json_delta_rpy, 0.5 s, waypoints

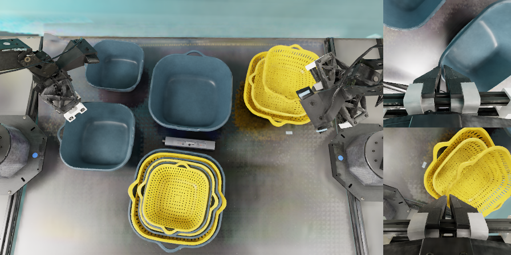R 129 -284 147, 21 13 -97, 81 53 25, 2. L 110 291 75, -15 -14 -98, -72 -67 21, 2. Camera -129 12 716, 29 -2 -96, 2 -100 3

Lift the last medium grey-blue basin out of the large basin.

{"right": {"position": {"x": -0.2, "y": 0.1, "z": -0.1}, "rotation": {"roll": 0.0, "pitch": -0.1, "yaw": 0.2}, "grip": 0.00}, "left": {"position": {"x": -2.0, "y": 2.0, "z": -2.0}, "rotation": {"roll": 0.4, "pitch": 0.2, "yaw": -0.2}, "grip": 0.27}}
